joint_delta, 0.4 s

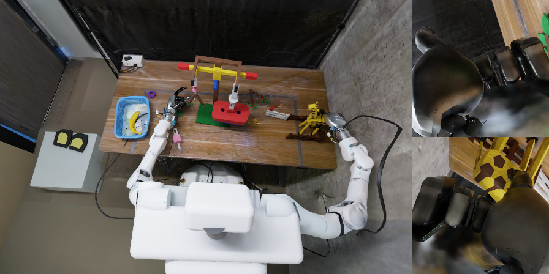R joints -85 -68 29 -73 -33 36 -8, 516 -580 167, 43 6 -90, -90 8 -42, 42, tips -30 -135 241, -29 -190 242, -7 -144 142, 13 -145 137, 32 -150 128. L joints 48 31 24 -74 -38 -16 -3, 656 180 150, 41 -89 18, 85 30 -44, 95, tips -45 118 232, -49 229 232, -12 152 144, 5 158 133, 24 163 123. Camera -47 28 1254, 36 2 -93, 6 -100 0

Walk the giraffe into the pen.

R491499523491513501525522t496509501i498492501 L576537500421611443613448t509523501i511471503
